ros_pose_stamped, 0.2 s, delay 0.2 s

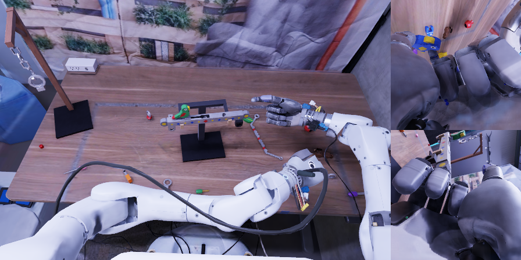R 575 -156 291, -20 91 36, -49 -41 77, 38, tips -52 -140 241, -48 -186 240, -19 -135 143, 4 -133 146, 21 -137 140. L 353 -292 180, 34 -2 -94, 74 -61 28, 23, tips -79 150 215, -80 185 217, -35 141 113, -14 141 110, 7 145 107. Camera 30 10 881, 58 4 -81, 6 -100 0
right_pose: {position: {x: 0.5753, y: -0.1561, z: 0.2906}, orientation: {x: -0.227, y: 0.520, z: 0.808, w: 0.159}}
right_gripper: {position: 0.0383}
right_thumb: {thumb_x: -0.0519, thumb_y: -0.1403, thumb_z: 0.2406}
right_index: {index_x: -0.0479, index_y: -0.1862, index_z: 0.2401}
right_middle: {middle_x: -0.0188, middle_y: -0.1352, middle_z: 0.1434}
right_ring: {ring_x: 0.0043, ring_y: -0.1326, ring_z: 0.1462}
right_little: {little_x: 0.0212, little_y: -0.1368, little_z: 0.1397}
left_pose: {position: {x: 0.3527, y: -0.2918, z: 0.1796}, orientation: {x: 0.886, y: 0.431, z: 0.151, w: 0.083}}
left_gripper: {position: 0.0232}
left_thumb: {thumb_x: -0.0787, thumb_y: 0.1503, thumb_z: 0.2152}
left_index: {index_x: -0.0802, index_y: 0.1847, index_z: 0.2167}
left_middle: {middle_x: -0.0350, middle_y: 0.1415, middle_z: 0.1134}
left_ring: {ring_x: -0.0136, ring_y: 0.1413, ring_z: 0.1095}
left_little: {little_x: 0.0071, little_y: 0.1451, little_z: 0.1072}

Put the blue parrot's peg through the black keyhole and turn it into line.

right_pose: {position: {x: 0.6126, y: -0.1328, z: 0.3116}, orientation: {x: -0.172, y: 0.469, z: 0.854, w: 0.145}}
right_gripper: {position: 0.0402}
right_thumb: {thumb_x: -0.0519, thumb_y: -0.1405, thumb_z: 0.2406}
right_index: {index_x: -0.0477, index_y: -0.1855, index_z: 0.2400}
left_pose: {position: {x: 0.3787, y: -0.2689, z: 0.2082}, orientation: {x: 0.870, y: 0.429, z: 0.238, w: 0.050}}
left_gripper: {position: 0.0000}
left_thumb: {thumb_x: -0.0789, thumb_y: 0.1498, thumb_z: 0.2153}
left_index: {index_x: -0.0804, index_y: 0.1851, index_z: 0.2168}
left_little: {little_x: 0.0071, little_y: 0.1452, little_z: 0.1071}
